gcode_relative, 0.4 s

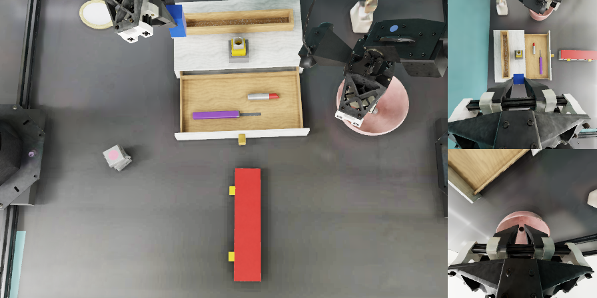R 120 -233 45, -6 -13 -99, 89 -46 1, 10. L 211 111 188, 3 -50 -87, -100 -6 0, 26. Camera -164 -9 804, 23 4 -97, 3 -100 -4

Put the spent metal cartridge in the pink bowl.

T1 G91 G1 X-0.5 Y-0.8 Z-0.1 A0.0 B0.0 C0.0 S3.8
T2 G91 G1 X0.0 Y0.0 Z0.0 A0.0 B0.0 C0.0 S14.9
